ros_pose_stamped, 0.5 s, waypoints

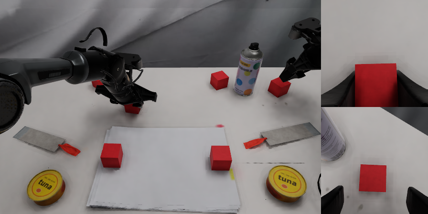R 562 -362 88, 41 23 -88, 50 -87 0, 70. L 522 92 28, 46 -11 -88, -23 -97 0, 40. Camera 10 -13 488, 73 4 -69, 1 -100 -4
right_pose: {position: {x: 0.5623, y: -0.3618, z: 0.0875}, orientation: {x: -0.937, y: -0.249, z: -0.236, w: 0.061}}
right_gripper: {position: 0.0698}
left_pose: {position: {x: 0.5222, y: 0.0922, z: 0.0277}, orientation: {x: 0.963, y: -0.113, z: 0.242, w: 0.026}}
left_gripper: {position: 0.0396}

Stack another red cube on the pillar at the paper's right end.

right_pose: {position: {x: 0.5679, y: -0.3581, z: 0.0724}, orientation: {x: -0.937, y: -0.249, z: -0.236, w: 0.061}}
right_gripper: {position: 0.0697}
left_pose: {position: {x: 0.5051, y: 0.0967, z: 0.0668}, orientation: {x: 0.964, y: -0.109, z: 0.242, w: 0.025}}
left_gripper: {position: 0.0000}
